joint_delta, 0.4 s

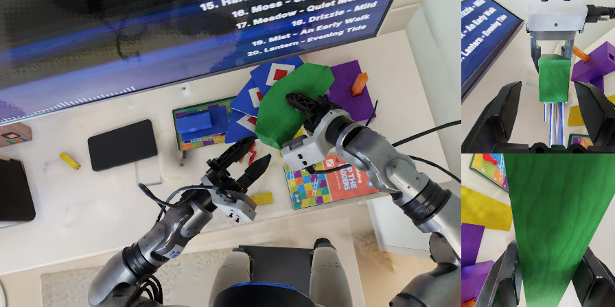R joints -68 -56 47 -6 -11 0 39, 373 -31 146, 57 61 -55, 39 40 83, 35. L joints -21 57 -25 -39 3 8 -2, 288 30 165, 68 -73 5, -38 -41 -83, 53. Camera 156 -6 850, 18 12 -98, 3 -99 -12

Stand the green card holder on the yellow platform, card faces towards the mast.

R500500500500500500500465 L401418422558534562482501
